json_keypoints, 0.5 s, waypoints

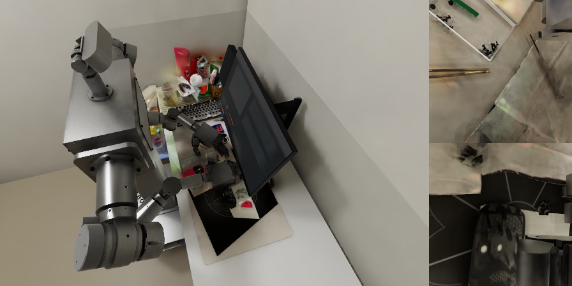R 355 -123 41, 7 16 -98, -89 46 1, 85, tips -60 -45 148, -85 -143 146, -60 -161 144, -6 -90 64. L 321 31 28, -22 -13 -97, 90 -42 -14, 97, tips -59 61 142, -81 170 130, -59 194 128, -11 105 32. Camera 181 -537 973, 16 55 -82, 96 -28 0
{"right": {"points": [346.2, -142.0, 158.7, 401.5, -146.9, 40.0, 308.0, -98.3, 41.2], "thumb": [-59.5, -45.2, 147.8], "index": [-84.9, -143.1, 146.3], "middle": [-60.0, -161.1, 143.6], "ring": [-5.6, -90.1, 63.9]}, "left": {"points": [346.6, 47.1, 144.0, 373.1, 6.6, 19.5, 267.9, 55.6, 36.4], "thumb": [-59.4, 60.6, 142.1], "index": [-81.4, 169.6, 130.2], "middle": [-58.7, 194.0, 128.1], "ring": [-11.1, 104.9, 32.4]}}

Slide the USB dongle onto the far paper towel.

{"right": {"points": [340.2, -146.0, 159.1, 401.9, -152.1, 38.8, 289.9, -96.6, 43.6], "thumb": [-59.8, -37.6, 150.1], "index": [-91.6, -153.4, 147.3], "middle": [-67.0, -172.5, 144.4], "ring": [-5.6, -90.1, 64.0]}, "left": {"points": [345.1, 45.9, 142.5, 372.0, 6.0, 17.5, 265.1, 56.0, 35.5], "thumb": [-59.0, 61.0, 141.8], "index": [-81.4, 169.4, 130.2], "ring": [-11.1, 104.9, 32.3]}}
